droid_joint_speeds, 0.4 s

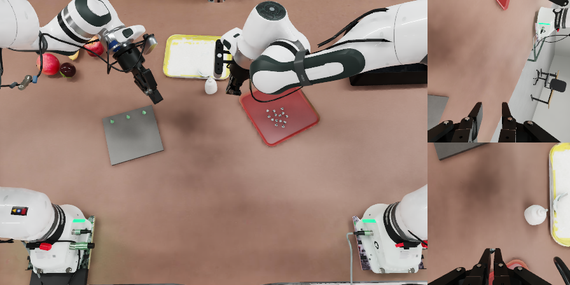R joints 5 28 43 -112 -13 142 -35, 427 -27 158, -2 25 -97, 100 -2 -3, 8. L joints -5 23 -15 -113 -40 93 42, 372 208 201, -69 -52 -51, -30 -44 85, 29. Camera -93 15 1045, 35 1 -94, 0 -100 -1

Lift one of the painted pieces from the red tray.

[-0.42, 0.51, 0.60, -0.19, 0.29, 0.94, -0.57, 1.00, 0.13, 0.61, -0.19, 0.34, -0.50, -0.30, 0.22, 0.67]
